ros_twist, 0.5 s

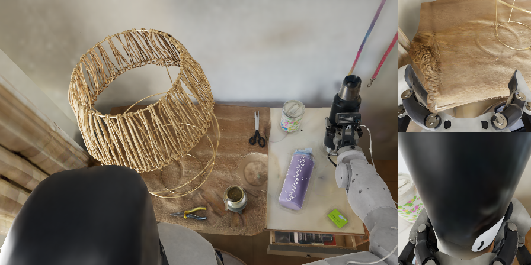R 592 -539 157, 98 -3 -18, -2 -100 5, 92. L 247 343 140, 93 -25 -28, -25 -97 4, 126. Camera 2 -198 1086, 49 16 -86, 8 -99 -14

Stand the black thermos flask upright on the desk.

right_twist: {linear: {x: 0.017, y: 0.024, z: 0.001}, angular: {x: 0.04, y: -0.32, z: 0.03}}
right_gripper: {position: 0.051}
left_twist: {linear: {x: 0.000, y: 0.000, z: 0.000}, angular: {x: 0.00, y: 0.00, z: 0.00}}
left_gripper: {position: 0.126}
